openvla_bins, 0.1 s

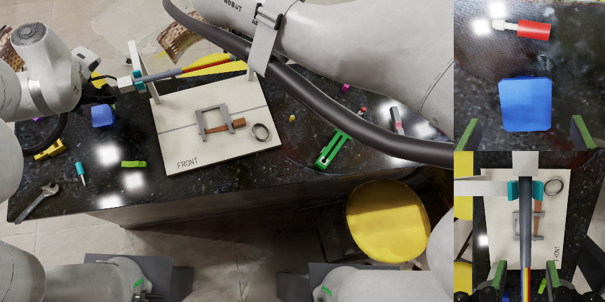R 21 -222 673, 1 35 94, 27 90 -34, 40. L -381 -120 943, 1 32 95, 98 -21 6, 85. Camera 917, -1 -32 -95

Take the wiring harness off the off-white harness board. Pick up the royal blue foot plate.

128 129 131 128 128 128 120 128 129 131 128 128 128 255
